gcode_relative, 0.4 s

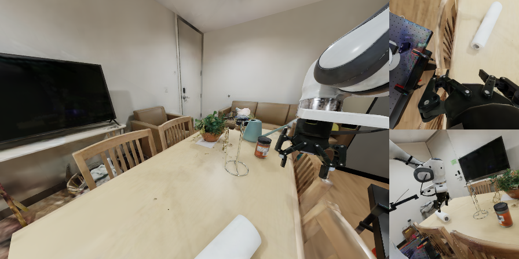R 383 96 190, -14 38 -92, 92 40 2, 88. Camera 370 512 438, 74 -56 -37, -60 -80 -1

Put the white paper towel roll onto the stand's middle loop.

G91 G1 X6.5 Y36.5 Z-31.6 A6.3 B4.6 C-9.5 S88.2
